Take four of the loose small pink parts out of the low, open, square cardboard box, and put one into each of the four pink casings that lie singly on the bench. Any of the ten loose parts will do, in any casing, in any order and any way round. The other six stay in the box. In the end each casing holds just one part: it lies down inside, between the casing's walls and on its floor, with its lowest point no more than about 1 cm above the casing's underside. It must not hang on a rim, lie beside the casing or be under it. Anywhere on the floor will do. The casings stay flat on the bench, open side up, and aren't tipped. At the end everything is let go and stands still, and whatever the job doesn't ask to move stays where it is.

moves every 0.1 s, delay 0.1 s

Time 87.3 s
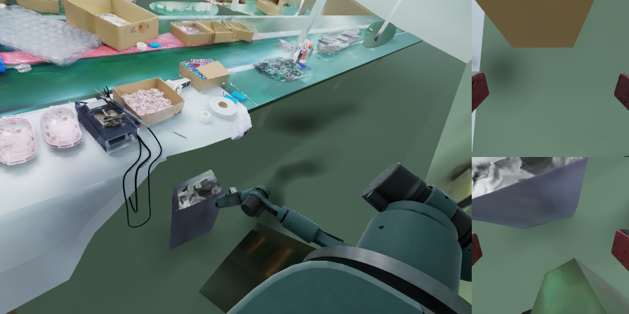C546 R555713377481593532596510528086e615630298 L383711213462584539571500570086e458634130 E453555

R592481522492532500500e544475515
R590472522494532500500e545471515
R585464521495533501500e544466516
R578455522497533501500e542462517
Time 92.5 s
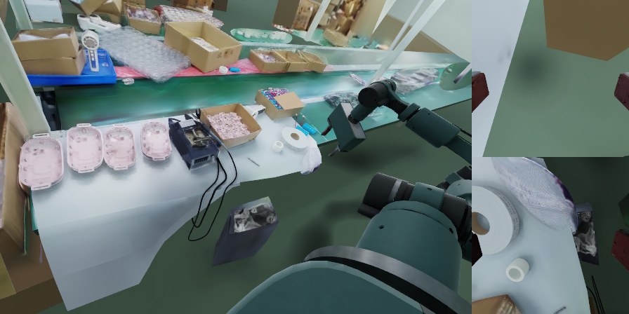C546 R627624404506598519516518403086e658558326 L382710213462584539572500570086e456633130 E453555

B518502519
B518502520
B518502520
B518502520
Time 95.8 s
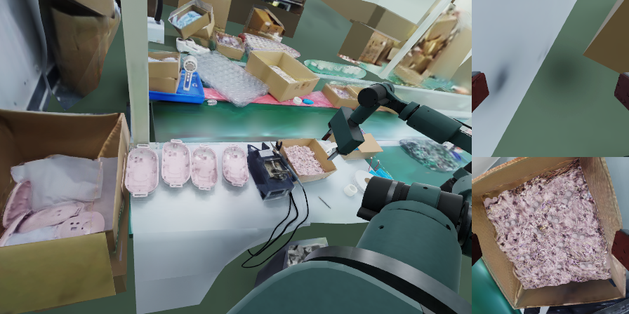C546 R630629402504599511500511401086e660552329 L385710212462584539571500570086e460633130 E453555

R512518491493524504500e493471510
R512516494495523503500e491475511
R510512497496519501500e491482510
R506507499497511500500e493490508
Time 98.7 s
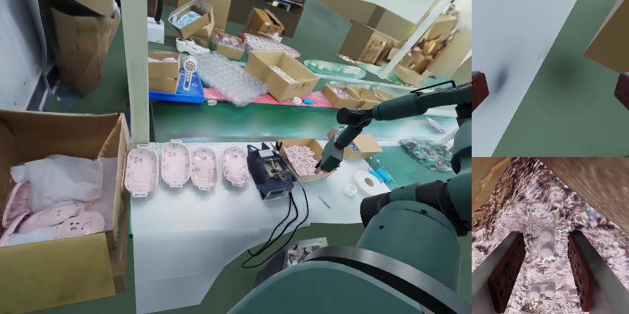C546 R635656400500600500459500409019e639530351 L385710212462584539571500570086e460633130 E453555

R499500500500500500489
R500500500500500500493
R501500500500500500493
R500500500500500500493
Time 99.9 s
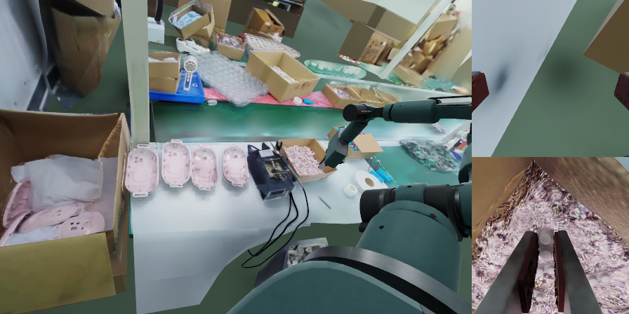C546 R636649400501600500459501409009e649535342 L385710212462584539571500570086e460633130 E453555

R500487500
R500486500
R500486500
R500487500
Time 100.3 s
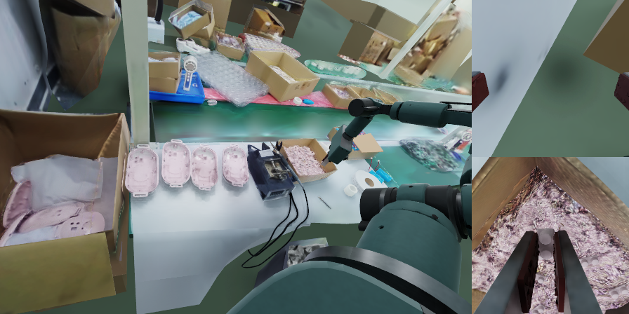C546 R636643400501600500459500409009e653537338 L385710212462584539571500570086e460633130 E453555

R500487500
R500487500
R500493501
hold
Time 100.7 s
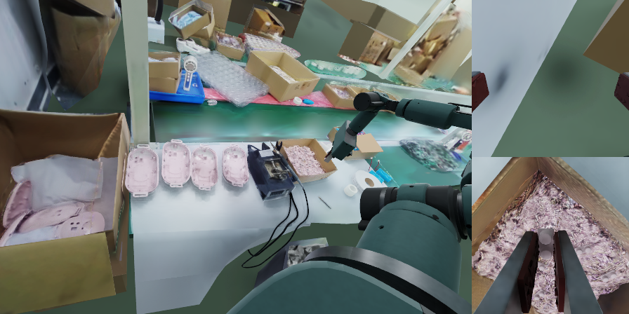C546 R636638400501600500459500409009e656539335 L385710212462584539571500570086e460633130 E453555

hold
hold
R493494504501499500493e498497502
R470482516503495498493e488485514
R438471525505491496493e471471530
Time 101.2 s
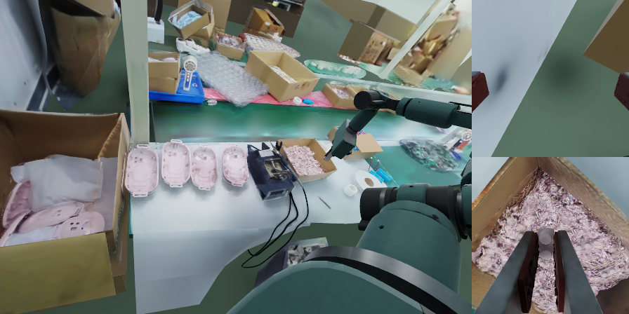C546 R633636401501600501460501409009e653537337 L385710212462584539571500570086e460633130 E453555

R405468523506486496493e455464541
R379478507504482497493e441467547
R365493482500480499493e429476548
R368507456496479501493e426487543
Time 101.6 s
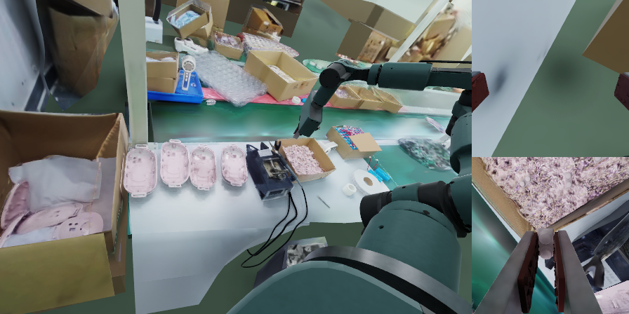C546 R590628404504600509479510403009e635528350 L385714211462584539572500570086e459637128 E453555

R386514439494481502493e431497534
R416515438493485502493e445504524
R453511458495491501493e466505514
R484505484498497500493e487502505
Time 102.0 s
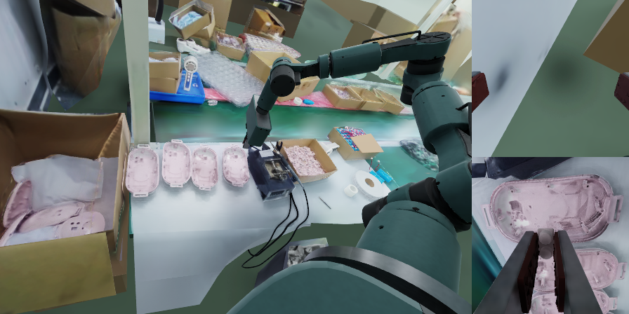C546 R545629383500600501504501400009e608522366 L385710212462584539571500571086e460633130 E453555

R498501497
hold
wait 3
R501506501
R500512501
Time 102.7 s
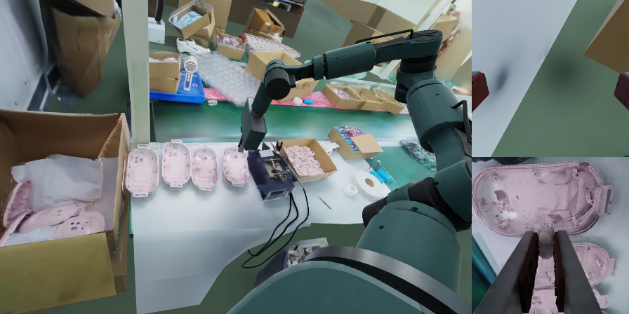C546 R543631381500600500506500400009e605523367 L385710212462584539571500570086e460633130 E453555

R501513500
R501513500
R500514500
R501514500
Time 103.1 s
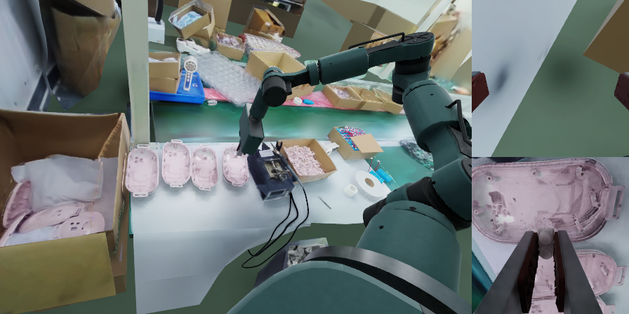C546 R543636381500600500505500400009e604525368 L385710212462584539571500570086e460633130 E453555

R501509500
R501509500
R500512500
R501514499
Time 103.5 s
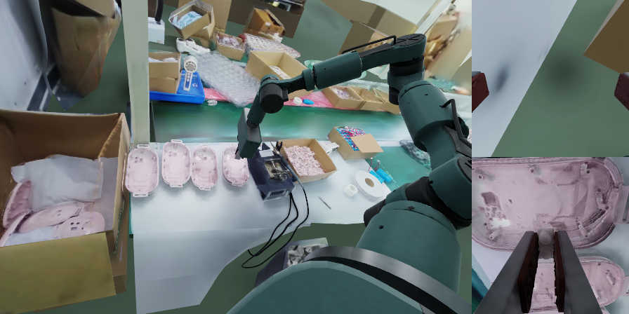C546 R543641381500600500505500400009e602527369 L385710212462584539571500570086e460633130 E453555

R501514500
R500514500
R500514500
R501509500
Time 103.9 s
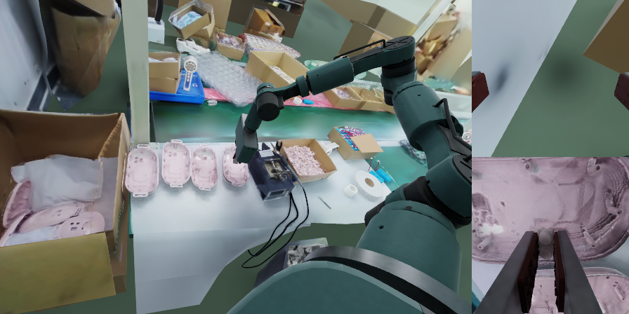C546 R543647381500600500505500400009e599529370 L385710212462584539571500570086e460633130 E453555

R501509499
R500512500
R500514500
R501514500
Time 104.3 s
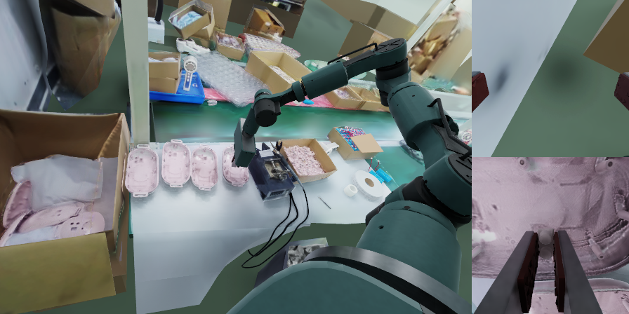C546 R543652381500600500505500400009e597531371 L385710212462584539571500570086e460633130 E453555

R501514499
R500513499
R500509500
R501506500
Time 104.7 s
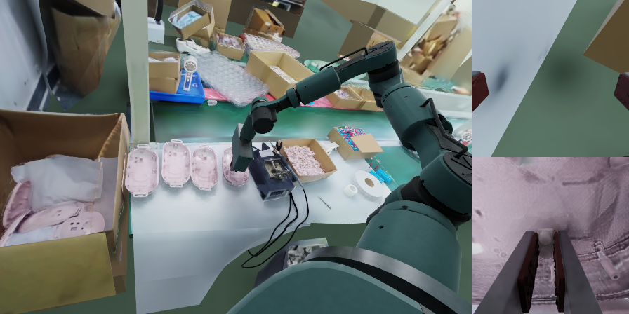C546 R543657381500600500505500400009e595534372 L385710212462584539571500570086e460633130 E453555

R501505500
R500503500500500500519
R500501500500500500519
R500500500500500500509
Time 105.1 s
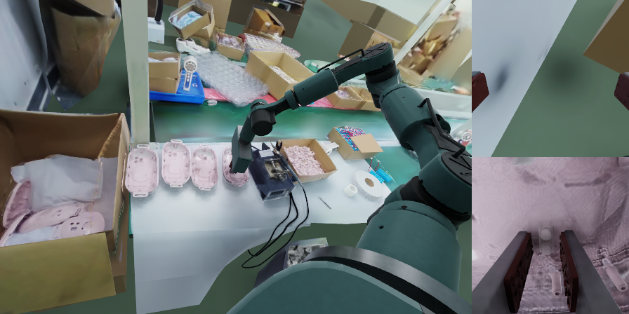C546 R543659381500600500506500400022e594535372 L385710212462584539571500570086e460633130 E453555

hold
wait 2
R501494500
R500488500
R499486500
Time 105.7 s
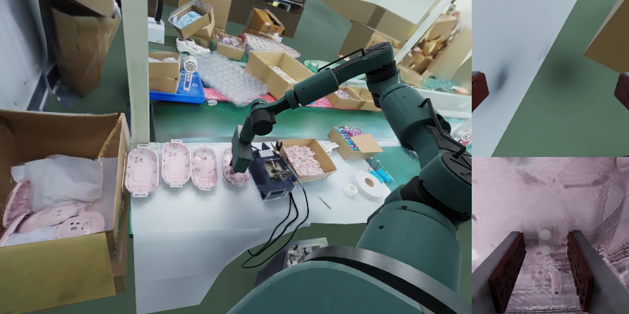C546 R543658381500600500506500400027e594534372 L385710212462584539571500570086e460633130 E453555

R500486500
R500486500
R500486500
R500487500
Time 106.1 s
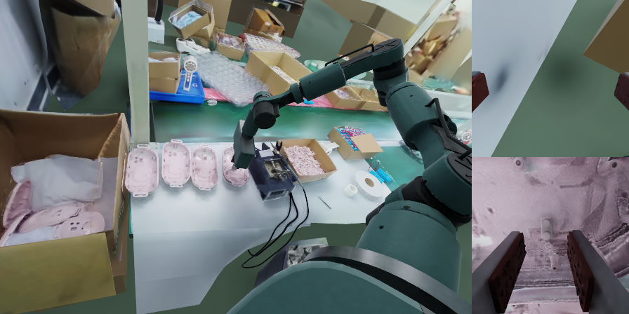C546 R543652381501600500506500400027e597531371 L385710212462584539571500570086e460633130 E453555

R500487500
R500486501
R500486501
R500486500
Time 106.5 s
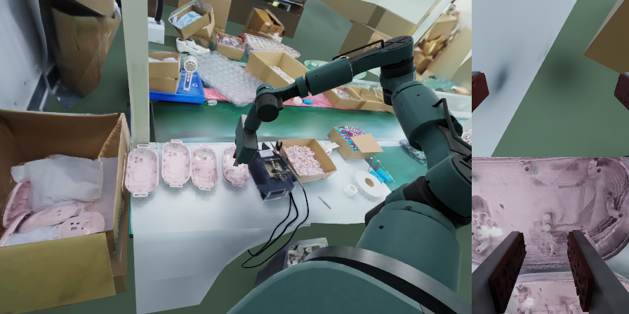C546 R543646381501600500506500400027e599529370 L385710212462584539571500570086e460633130 E453555

R500486500
R500487500
R500486500
R500486500
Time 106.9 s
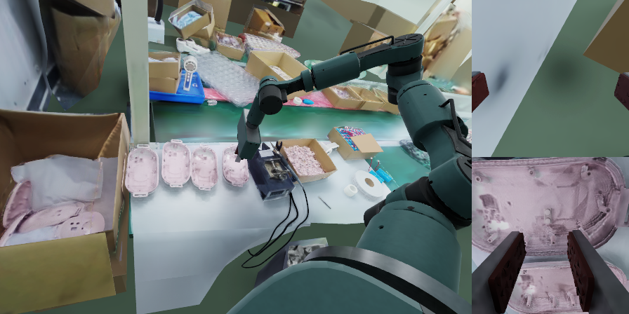C546 R543640381501600500506500400027e602526369 L385710212462584539571500570086e460633130 E453555

R500486500
R500486500
R500487500
R500493500
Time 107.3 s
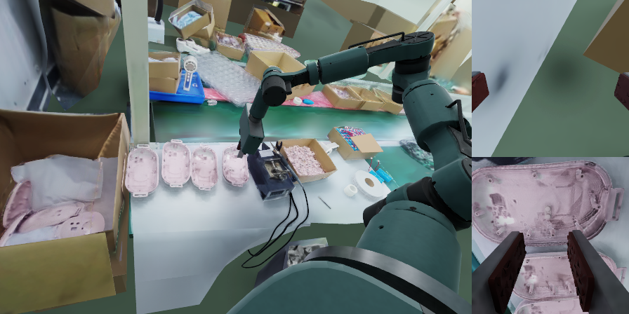C546 R543635381500600500505500400027e604524368 L385710212462584539571500570086e460633130 E453555

hold
hold
hold
R510497509501502499500e507498497
R537489531504509498500e526494490
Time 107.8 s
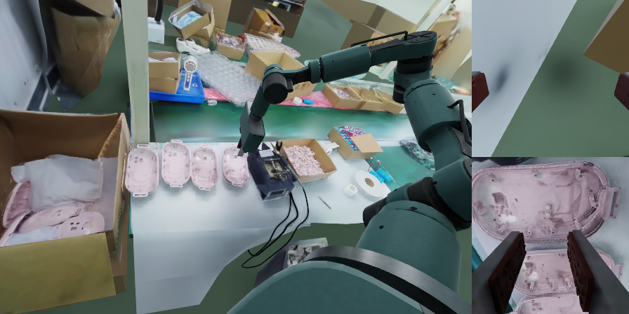C546 R543633382500600500505500400027e607524367 L385710212462584539571500570086e460633130 E453555

R571481551506516498500e549493479
R599479554505522498500e565497469
R615484540503526500500e571506461
R615495519500525502500e569516456
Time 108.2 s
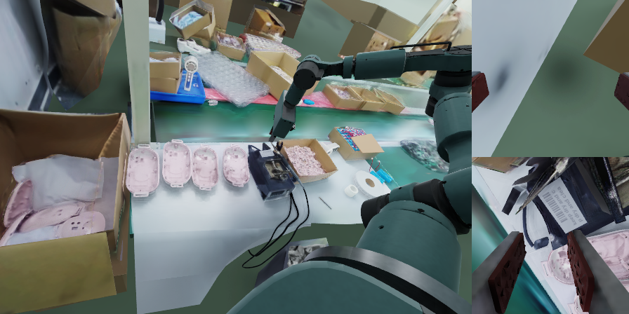C546 R577625402504600507480507402027e626523357 L385710212462584539571500570086e460633130 E453555

R599508499496522504500e557525459
R573515488495517505500e541525467
R543513488496510503500e523517479
R512504496499504502500e508508492
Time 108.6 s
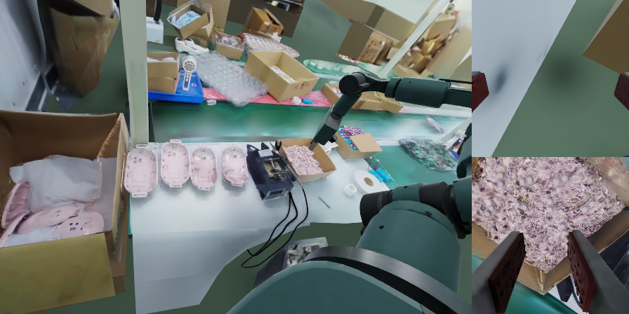C546 R618633398501600500451501413027e650534339 L385714212462584539572500570086e459637128 E453555

hold
hold
hold
hold
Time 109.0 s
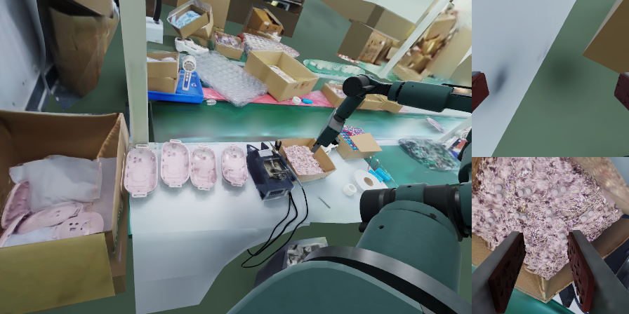C546 R619633398500600500450500413027e651536338 L385714211462584539572500570086e459637128 E453555

hold
R499506500
R499512500
R499514500
R499514501
R499514501
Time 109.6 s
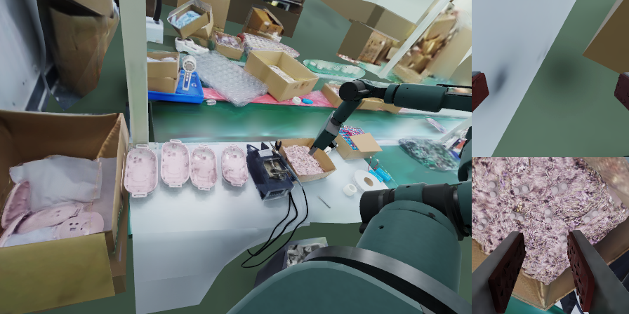C546 R618638398499600500450500414027e650535339 L385714211462584539572500570086e459637128 E453555

R499508500
R499508500
R499512500
R499514500
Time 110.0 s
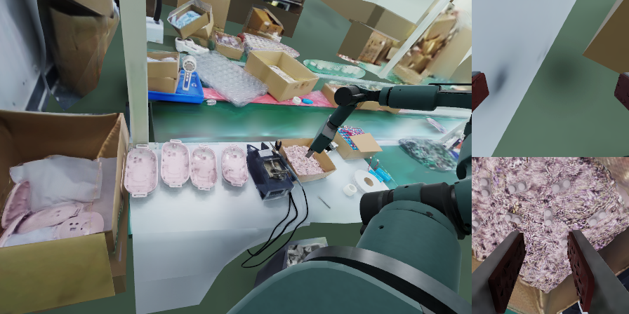C546 R618642398499600500450500414027e647534342 L385714211462584539572500570086e459637128 E453555

R499514501
R499514500500499499500
R500508500
R500508500
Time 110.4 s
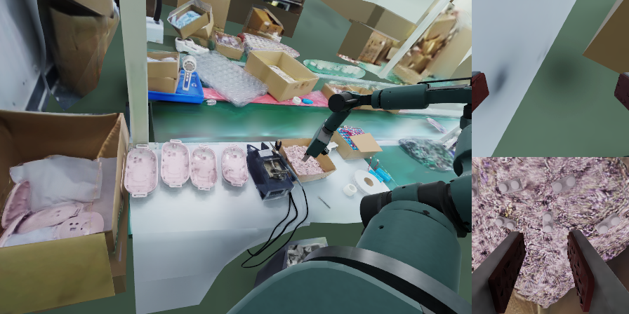C546 R617648399500600500450500413027e643533345 L385714211462584539572500570086e459637128 E453555

R500512500
R500514500
R500514500
R500514499
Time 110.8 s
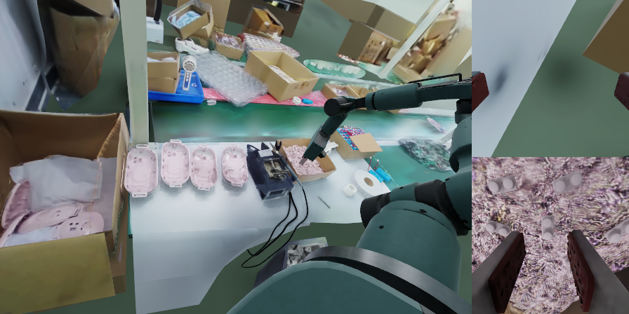C546 R617653399500600501451501413027e639532348 L385714211462584539572500570086e459637128 E453555

R500508500
R500505500
R500506500
R500505500
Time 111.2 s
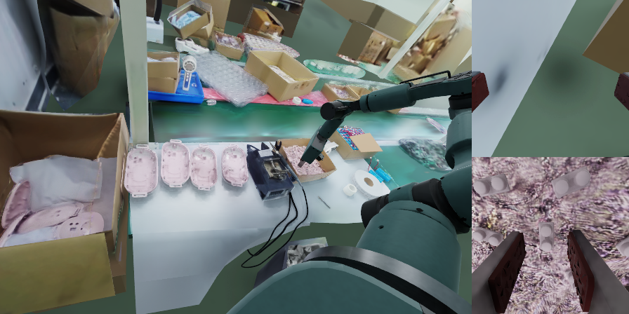C546 R617657399500600500451501413027e636532351 L385714211462584539572500570086e459637128 E453555

R500503500
R500501500500500500474
R500500500500500500474
R500500500500500500489
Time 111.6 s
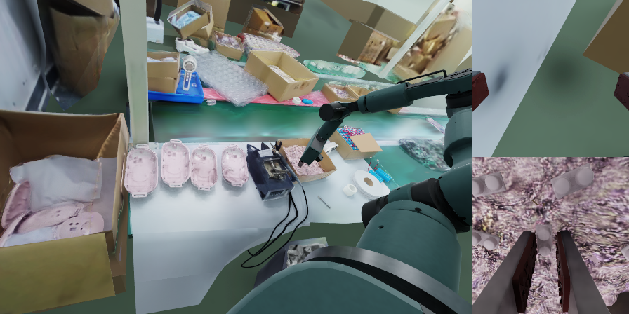C546 R617658399500600500450500413010e635532352 L385714211462584539572500570086e459637128 E453555

R500500500500500500493
R500500500500500500493
R500500500500500500493
R500497500
R500495500
R499491500
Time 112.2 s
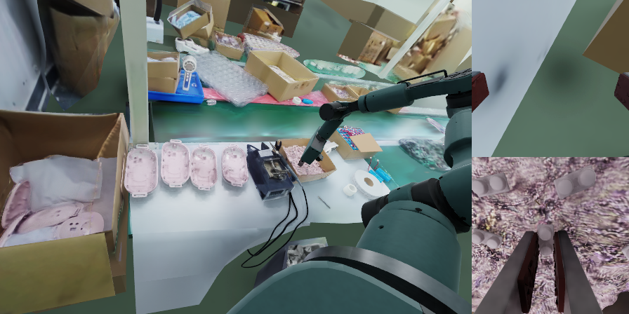C546 R617657399501600501451501413009e635532351 L385714211462584539572500570086e459637128 E453555

R500487500
R500486501
R499486500
R499486500
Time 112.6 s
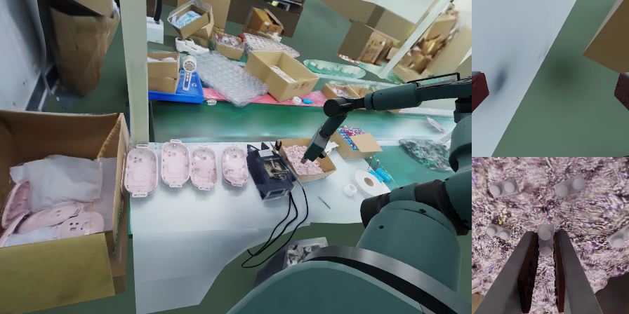C546 R618652399501600500451501413009e639532348 L385714211462584539572500570086e459637128 E453555

R500489501
R500489501
R500487500
R500487500
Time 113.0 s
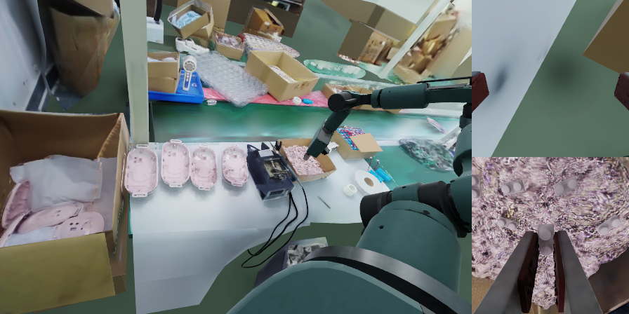C546 R618647399501600500451501413009e643533345 L385714211462584539572500570086e459637128 E453555

R500487500
R500486500
R499489500
R499489500
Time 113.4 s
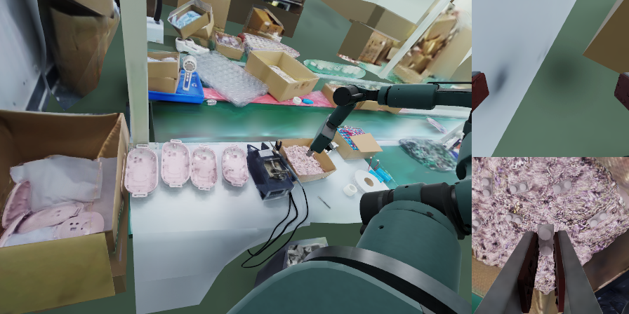C546 R618641399501600500451501413009e647534342 L385714211462584539572500570086e459637128 E453555

R500487500
R500486500
R500486500
R500486501
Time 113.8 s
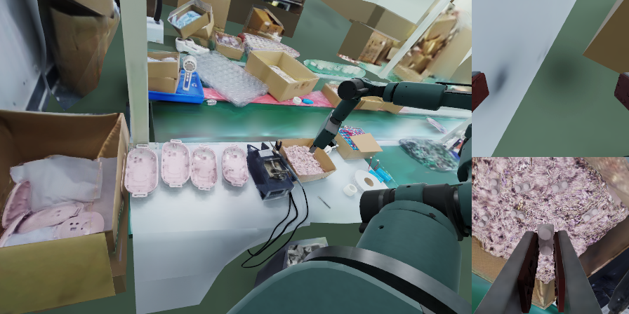C546 R616632402501600500452500412009e648531343 L385710212462584539571500570086e460633130 E453555

R500489501
R500496500
hold
hold
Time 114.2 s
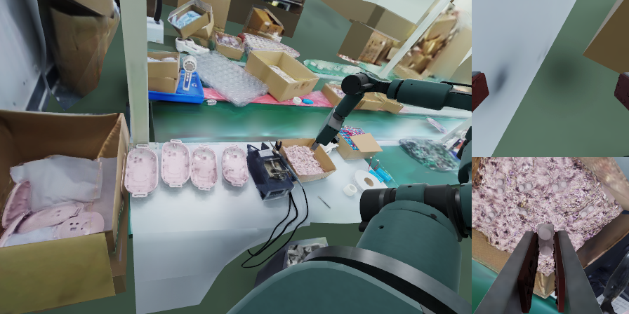C546 R616628402501600500452500412009e648531342 L385710212462584539571500570086e460633130 E453555

hold
R495497503501499499493e496496504
R482490511503496496493e484488514
R462485519504492492493e469480526
R437487521505487491493e451477537
R411496514506482493493e437481542
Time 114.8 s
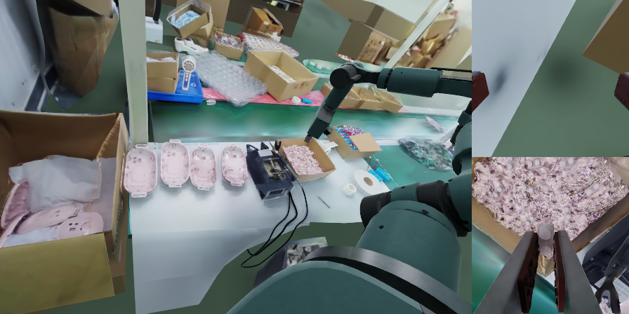C546 R605627405508600506458508410009e640531346 L385714211462584539572500570086e459637128 E453555

R390510498504479495493e427493544
R378526474500478498493e420508543
R376538450496478502493e420521536
R387543432492480505493e426530527
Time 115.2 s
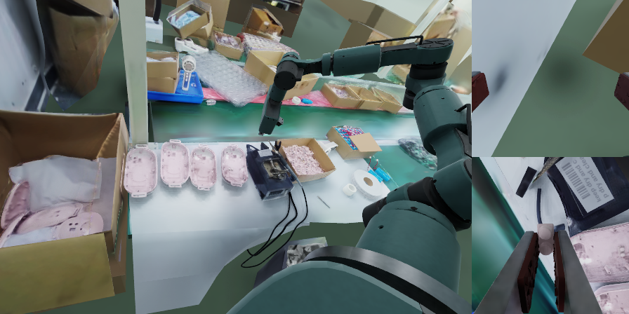C546 R557634400510599512487514402009e610529364 L385714211462584539572500570086e459637128 E453555

R408540425490484506493e438534518
R434531432491489505493e454531510
R463517456495493503493e473520504
R487506484498497501493e490508501
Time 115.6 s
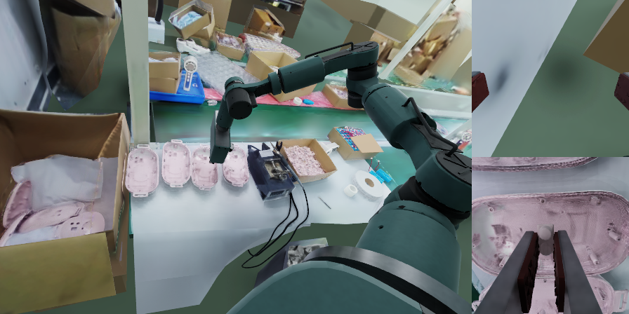C546 R520645373501600501509501400009e585537374 L385710212462584539571500571086e460633130 E453555

R498501498
hold
hold
hold
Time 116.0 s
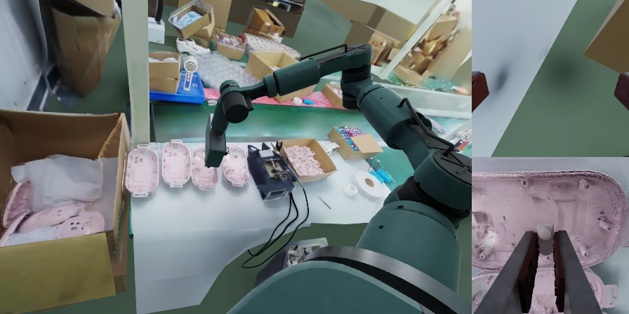C546 R518646371500600500510500400009e583539374 L385710212462584539571500571086e460633130 E453555

R500506500
R500512500
R499514500
R499514500e487493498
R500509500e487489497
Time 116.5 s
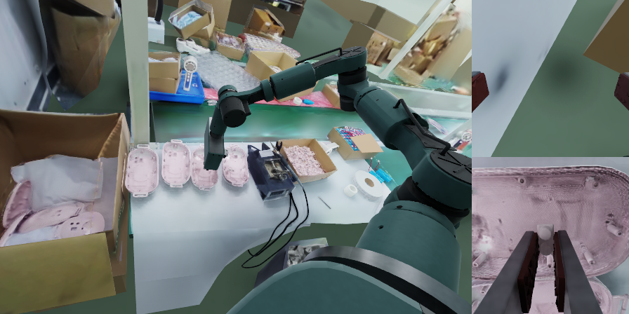C546 R518651371500600500510500400009e581541374 L385710212462584539571500571086e460633130 E453555

R499507502
R500511501
R500513500
R500514500
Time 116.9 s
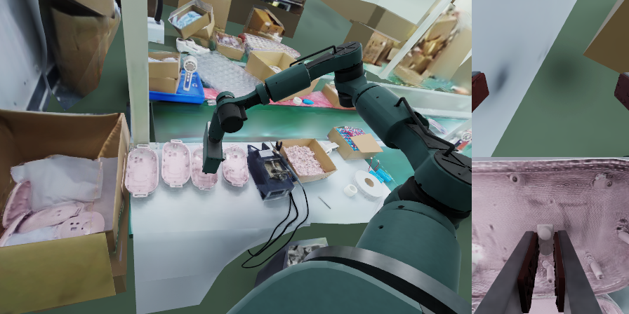C546 R518655371500600500510500400009e577540374 L385710212462584539571500571086e460633130 E453555

R501509500e493500499
R501505500e494497499
R500505500
R500503500500500500519
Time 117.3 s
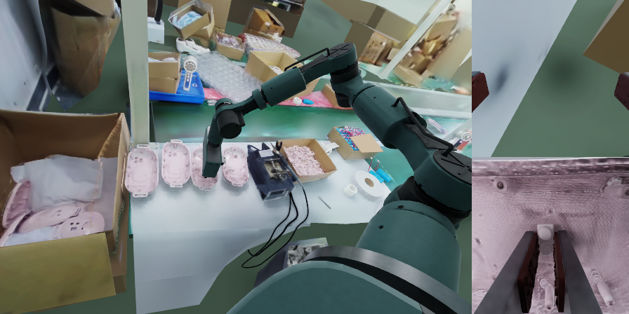C546 R518659371500600500510500400009e575541374 L385710212462584539571500571086e460633130 E453555

R500500500500500500519
R500500500500500500509
hold
hold
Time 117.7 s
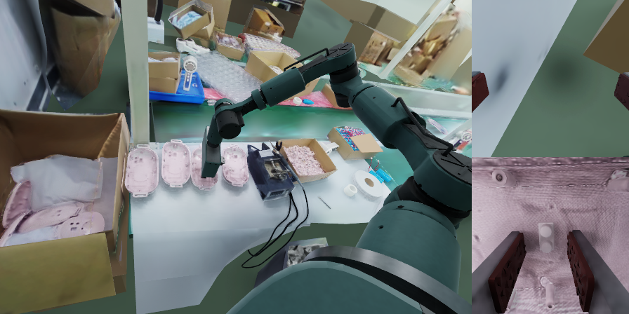C546 R518659371500600500510500400027e575541374 L385710212462584539571500571086e460633130 E453555

hold
R500494500
R500488500
R500486500
R500486501
R500488501
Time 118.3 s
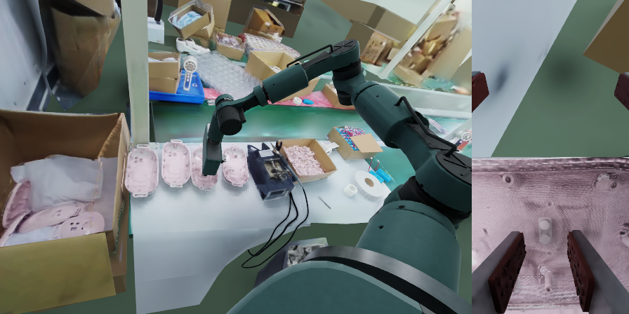C546 R518655371501600500510500400027e576539373 L385710212462584539571500571086e460633130 E453555

R500488500
R500487500
R500486500
R500486500
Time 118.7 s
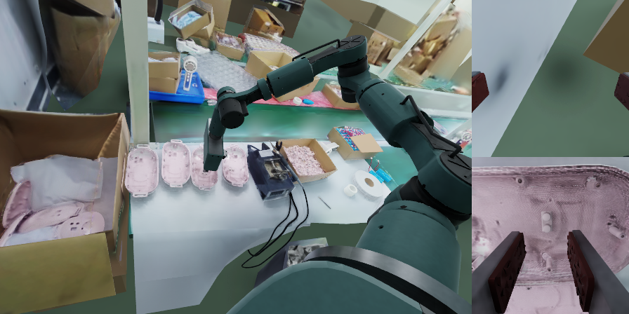C546 R518650371500600500510500400027e578536373 L385710212462584539571500571086e460633130 E453555

R500488500
R500494501e499492498
Re498495498
hold
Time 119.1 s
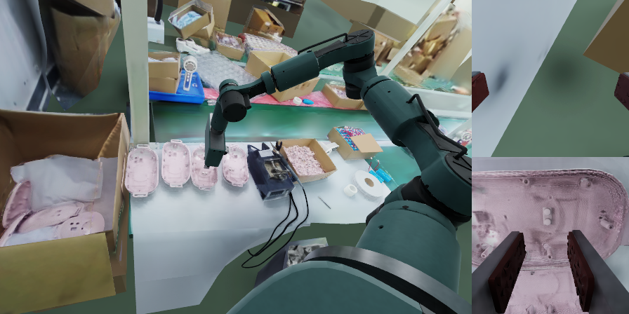C546 R518646371500600500510500400027e579533372 L385710212462584539571500571086e460633130 E453555

hold
hold
R509497512501504499500e506496499
R535489543504516497500e523487497
R569476575507529495500e544478493
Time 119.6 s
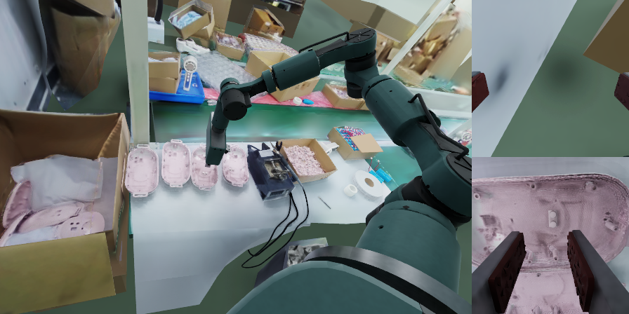C546 R521644376501600501504501400027e582531372 L385710212462584539571500571086e460633130 E453555

R601465588507540495500e562474487
R623461581506548498500e573477480
R631463560503551502500e577485473
R626473534500549506500e573495469
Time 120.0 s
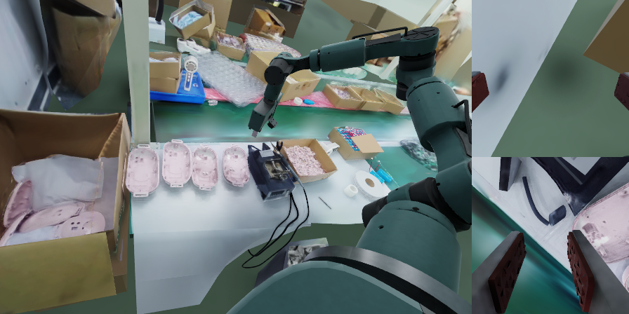C546 R566630411509599507444511418027e607522366 L385710212462584539571500570086e460633130 E453555

R608485512498542508500e563503469
R580494500498532508500e548508474
R545499496499519506500e528507483
R515500497499507502500e510503494
